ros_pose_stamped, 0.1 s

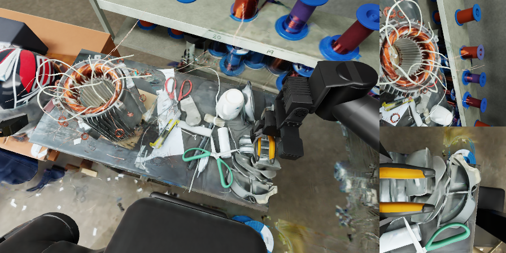R 388 -178 141, -26 -3 -97, -10 99 0, 68. L 252 427 361, 73 -34 -60, -40 -92 3, 107. Camera 165 11 751, 32 9 -94, 27 -96 0
right_pose: {position: {x: 0.3885, y: -0.1784, z: 0.1408}, orientation: {x: 0.052, y: -0.990, z: 0.006, w: 0.129}}
right_gripper: {position: 0.0678}
left_pose: {position: {x: 0.2517, y: 0.4273, z: 0.3612}, orientation: {x: 0.877, y: -0.173, z: 0.435, w: 0.105}}
left_gripper: {position: 0.1066}

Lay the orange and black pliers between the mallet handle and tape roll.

right_pose: {position: {x: 0.3916, y: -0.1833, z: 0.1401}, orientation: {x: 0.064, y: -0.990, z: 0.008, w: 0.129}}
right_gripper: {position: 0.0270}
